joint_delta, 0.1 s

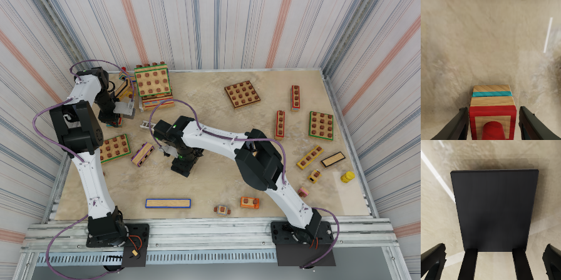R joints 59 134 113 -71 0 -4, 238 73 34, -2 -3 -100, 88 -47 0, 79. L joints 10 138 117 -71 1 100, 451 389 27, -3 -1 -100, -100 -2 3, 42. Camera -113 -6 845, 49 0 -87, -2 -100 -1

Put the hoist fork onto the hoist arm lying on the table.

R501502488533500491501 L501494496504507500501
